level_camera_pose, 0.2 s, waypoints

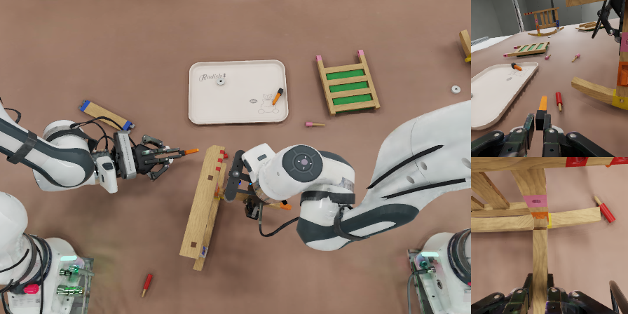R 15 954 240, -26 96 7, 23 -1 97, 16. L -191 971 370, 89 34 29, 25 17 -95, 12. Camera 1034, -2 94 35, 100 2 0
R504739310474596507523499597016 L452743343589534529525517405012

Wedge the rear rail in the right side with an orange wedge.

R504739310475596507523499597000 L461740344591526532520539410000
